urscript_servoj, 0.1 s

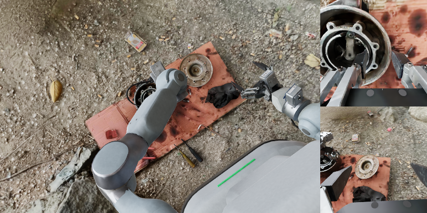R joints -114 74 29 123 11 -13 3, 308 -220 255, 82 10 -56, 12 -99 1, 101. L joints 9 -77 74 -64 -130 21 -53, 435 28 53, 11 4 -99, -6 -100 -5, 40. Camera 281 149 1283, 9 -7 -99, -58 -81 0
servoj([-1.9877, 1.2831, 0.4995, 2.1421, 0.1987, -0.2351, 0.0453]) # right
rq_move(0) # right
servoj([0.1527, -1.3408, 1.2966, -1.1131, -2.2729, 0.3635, -0.9324]) # left
rq_move(155) # left

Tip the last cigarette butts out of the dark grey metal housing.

servoj([0.1479, -1.3084, 1.2899, -1.1383, -2.2696, 0.3694, -0.8975]) # left
rq_move(255) # left
